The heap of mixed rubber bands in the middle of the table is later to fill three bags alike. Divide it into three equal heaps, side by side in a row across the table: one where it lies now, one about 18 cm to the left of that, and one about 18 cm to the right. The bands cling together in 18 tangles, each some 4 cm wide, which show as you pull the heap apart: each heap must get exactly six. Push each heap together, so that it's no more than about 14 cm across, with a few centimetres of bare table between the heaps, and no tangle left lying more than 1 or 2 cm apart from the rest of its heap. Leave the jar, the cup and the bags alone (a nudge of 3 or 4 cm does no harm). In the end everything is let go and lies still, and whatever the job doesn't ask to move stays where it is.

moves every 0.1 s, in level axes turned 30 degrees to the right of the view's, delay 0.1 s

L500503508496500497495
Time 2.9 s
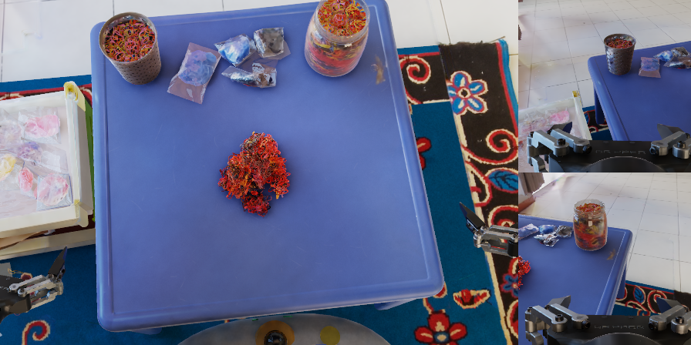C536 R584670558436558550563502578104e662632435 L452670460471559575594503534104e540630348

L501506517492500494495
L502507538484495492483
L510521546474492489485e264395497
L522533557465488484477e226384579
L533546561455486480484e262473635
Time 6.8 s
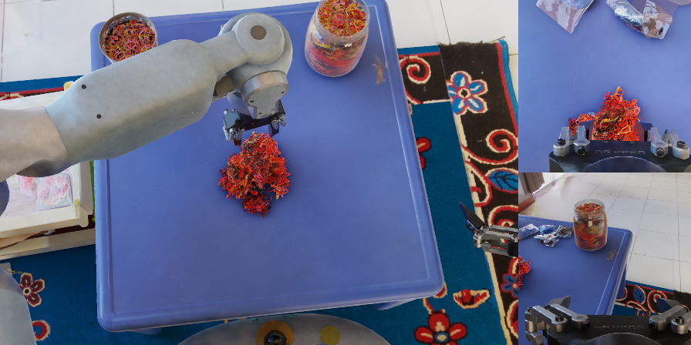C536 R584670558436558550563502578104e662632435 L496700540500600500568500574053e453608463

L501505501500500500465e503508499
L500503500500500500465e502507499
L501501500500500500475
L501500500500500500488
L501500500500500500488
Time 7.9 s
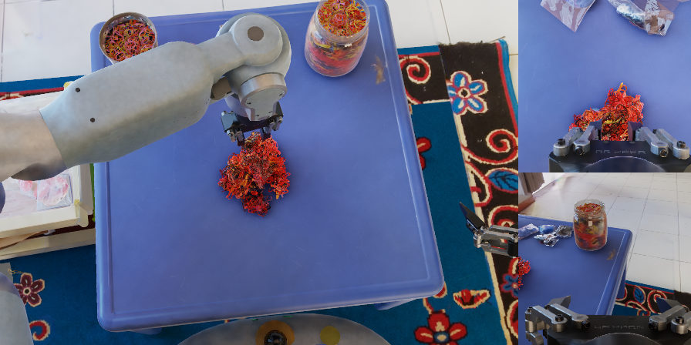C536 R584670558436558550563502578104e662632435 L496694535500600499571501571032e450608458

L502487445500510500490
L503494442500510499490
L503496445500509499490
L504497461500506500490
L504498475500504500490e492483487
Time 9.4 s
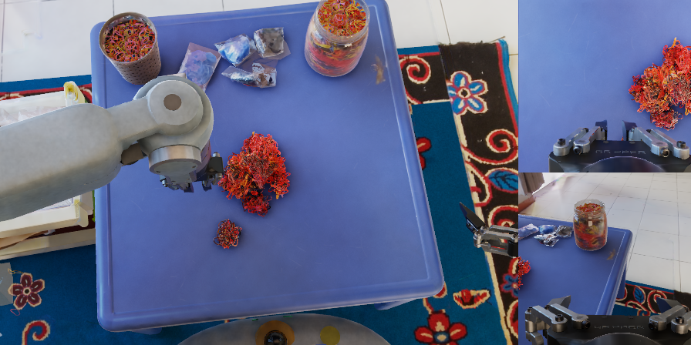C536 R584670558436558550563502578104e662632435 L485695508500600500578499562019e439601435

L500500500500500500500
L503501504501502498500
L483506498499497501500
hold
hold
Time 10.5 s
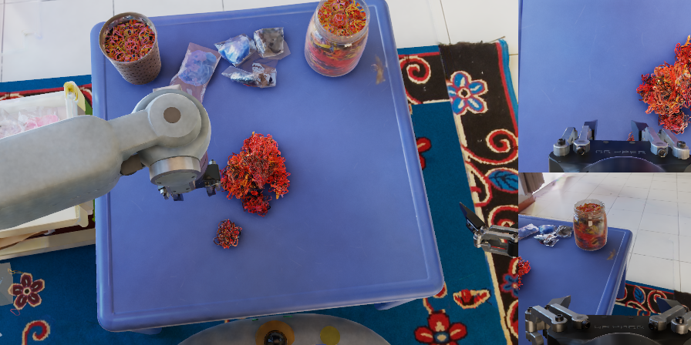C536 R584670558436558550563502578104e662632435 L490699505499600500576501565045e439603434

L545514481500502499506
L532510486500501499506e505506513
L522506491e503500512
L508502497
L503500499
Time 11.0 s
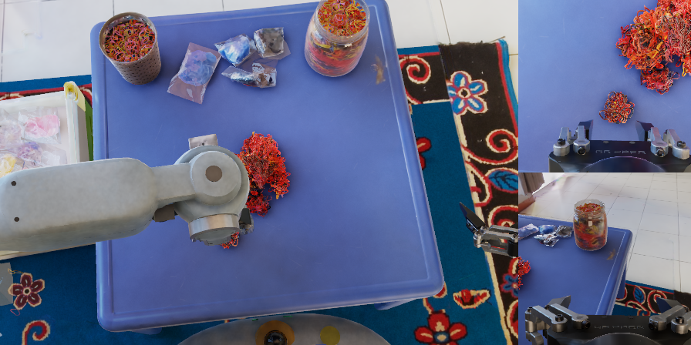C536 R584670558436558550563502578104e662632435 L506705498500600500577500563054e442608440

hold
hold
L497508507
L494516513
L495523509
L497526503
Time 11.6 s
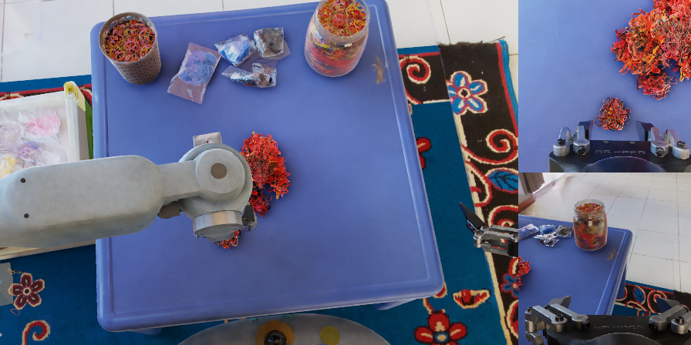C536 R584670558436558550563502578104e662632435 L505709502501600501578499563054e443609441

L499520499
L499513499
L500506500499500500477
L500503499499500500477
L500501500500500500470
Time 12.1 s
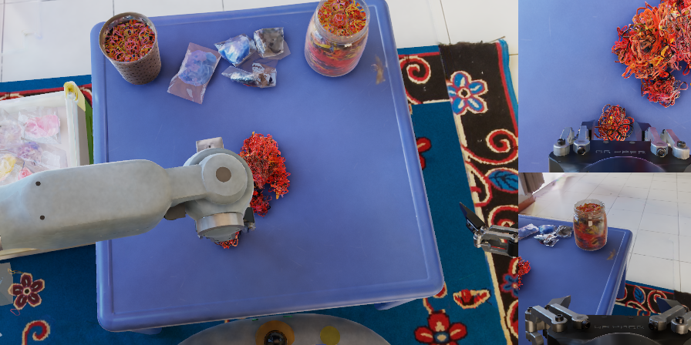C536 R584670558436558550563502578104e662632435 L505716502500600500577500563043e444612442

L500501500500500500482e500495504
L500501500500500500489e500495504
L499501500500500501491
L499501500500500501491
L500500500500500500491
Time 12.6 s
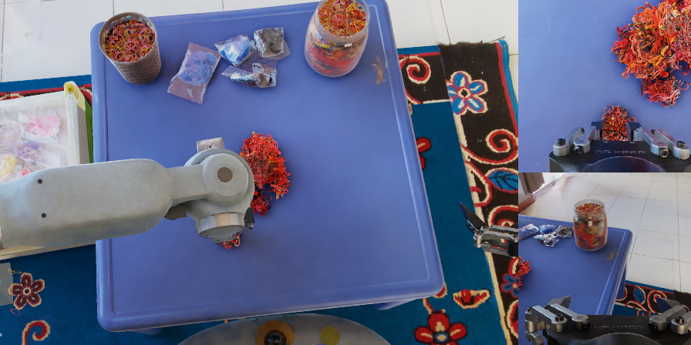C536 R584670558436558550563502578104e662632435 L505716502500600500578500563028e444611443

L500496500
L499491500
L493480500
L487472502501499500490
L486478505
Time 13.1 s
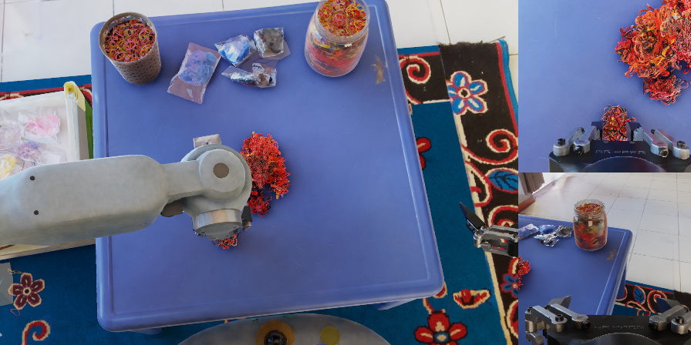C536 R584670558436558550563502578104e662632435 L503711501500600499577500563028e443609442

L488487504501498500490
L494495501
L497497501
L500498501
L500498501
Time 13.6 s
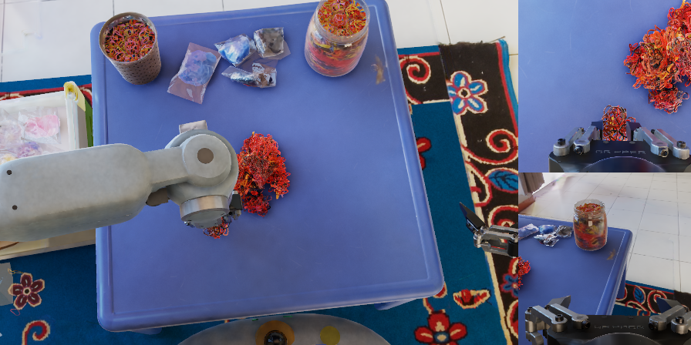C536 R584670558436558550563502578104e662632435 L500707502500600500576500565028e441605439

L500498501
L500498501
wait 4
L487501501
L475503502500498500490
L453502506500496501490
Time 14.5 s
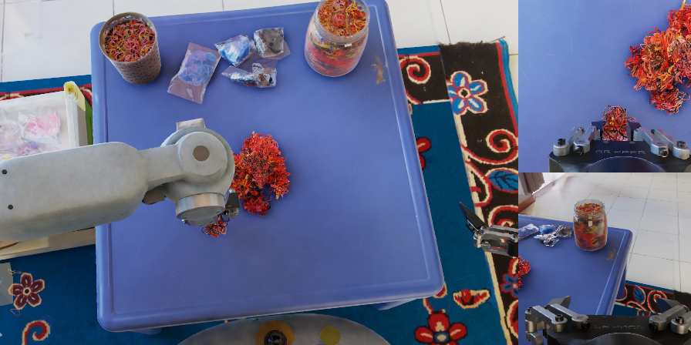C536 R584670558436558550563502578104e662632435 L495707502501600500576500565028e440604437

L440500508500496501490
L431500510500495501490
L433501509500495500490e496498479
L451511507500496501490e500508487
L469522504500496501490
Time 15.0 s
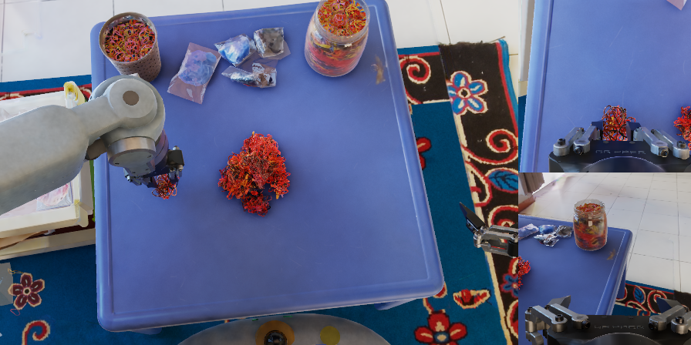C536 R584670558436558550563502578104e662632435 L468707506500600500572500569028e437601428

L490523500
L496517500
L501510499500500500514
L501507498499500500510
L500504499499500500507
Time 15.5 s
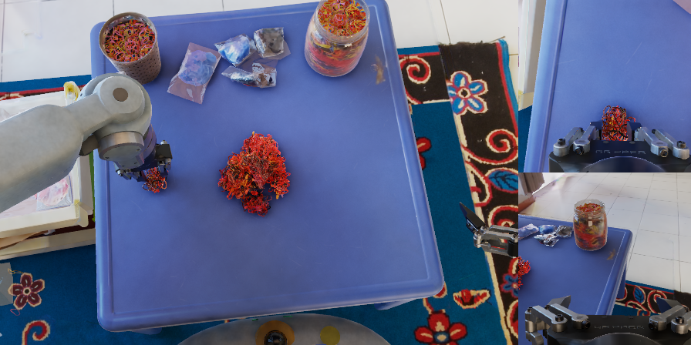C536 R584670558436558550563502578104e662632435 L464714507500600500571500571033e438604428

L500503499
L501502499
L501502499
L501502499
L500502499
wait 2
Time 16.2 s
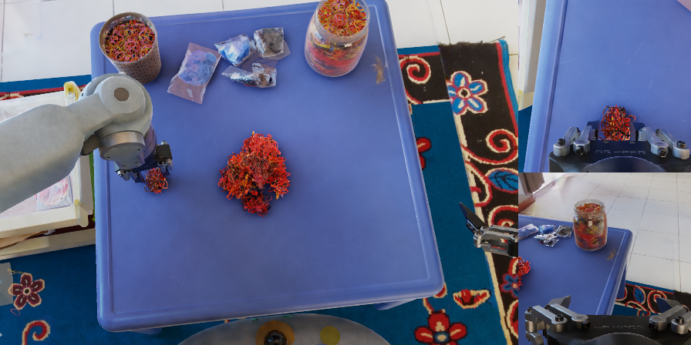C536 R584670558436558550563502578104e662632435 L463715507500600499571500571037e438604428

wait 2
L500493500
L499487500
L510475503501501500500
L522467506501502500500
L540467510501505500507
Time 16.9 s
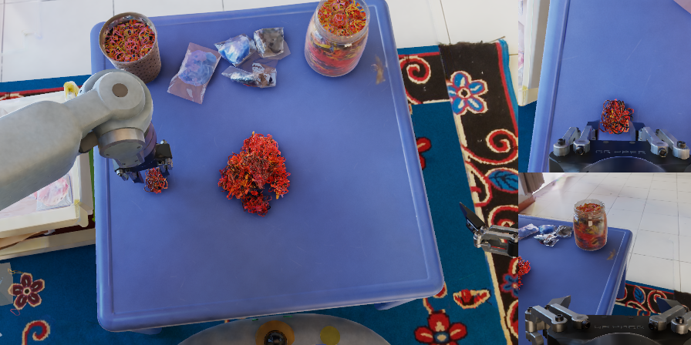C536 R584670558436558550563502578104e662632435 L466709506500600498571501570037e438603429

L551472512501506500507
L558474512501507499509e506505525
L556474512501507499505e508504527
L555476511502506499507
L552477510501506500505
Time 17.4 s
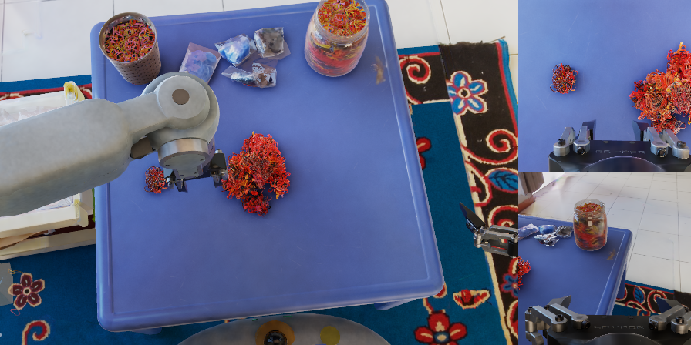C536 R584670558436558550563502578104e662632435 L493696511500600499578501563048e441603440

L537482508501505500500
L524487507501503500500
L508494502e501492509
L504496502e500492504
L498498501
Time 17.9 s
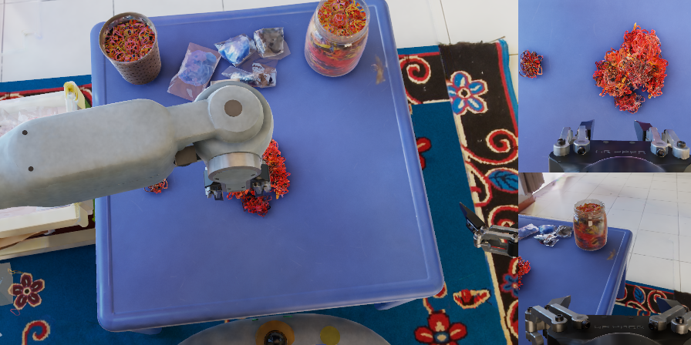C536 R584670558436558550563502578104e662632435 L504691513500600499581500559051e444602450

L500499500
hold
L498503510
L496506520500498500500
L492511538500496500500
L490513551500495500500
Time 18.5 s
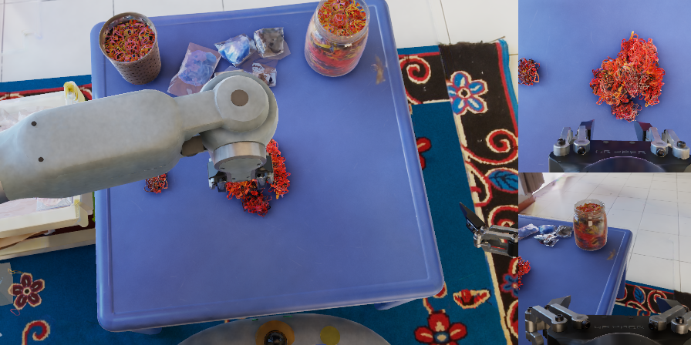C536 R584670558436558550563502578104e662632435 L503692519500600499580500560051e446602453

L488517557500494500500
L488521556500493500500
L491524534500494500500
L494524514500496500500e511521503
L497519501e505520497
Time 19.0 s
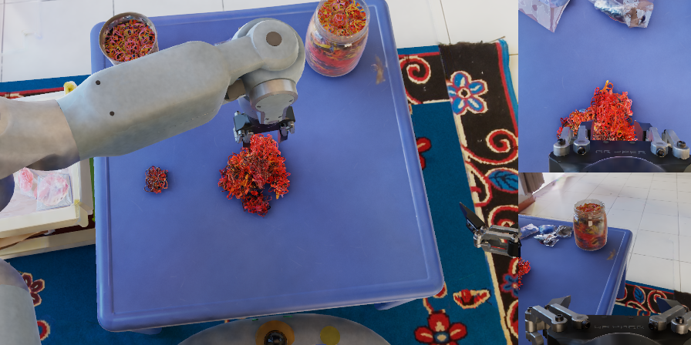C536 R584670558436558550563502578104e662632435 L499703541499600500575501566051e455606466

L502512500
L501504502501500500468
L500502502501500500468
L500501500500500500476
L500501500500500500491
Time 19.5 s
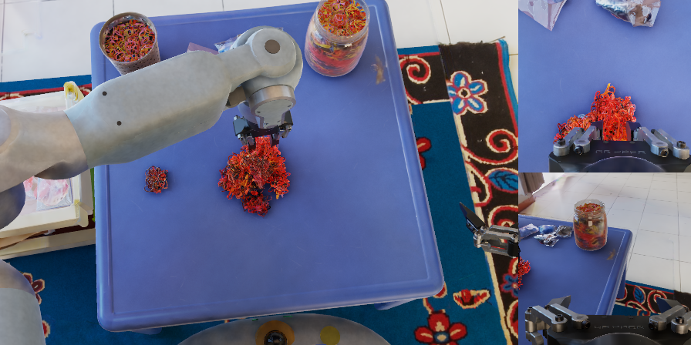C536 R584670558436558550563502578104e662632435 L499706541500600500574500567028e456611465

L500500500500500500491
L500500500500500500491
hold
L499493500
L499486499
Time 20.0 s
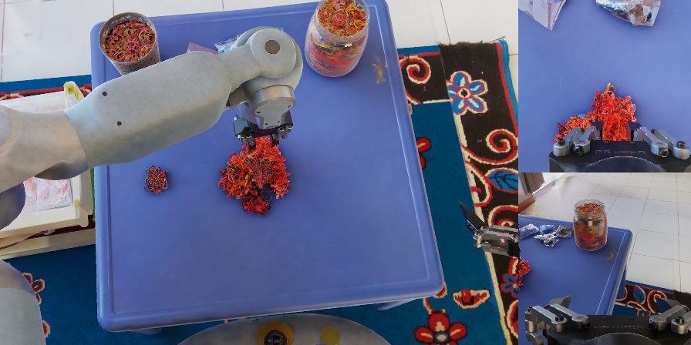C536 R584670558436558550563502578104e662632435 L499706541500600499574500567028e455610465

L499476486501502500490
L497471472501503500490
L496478454500505500490
L497486444500505500490
L498491441500505500490
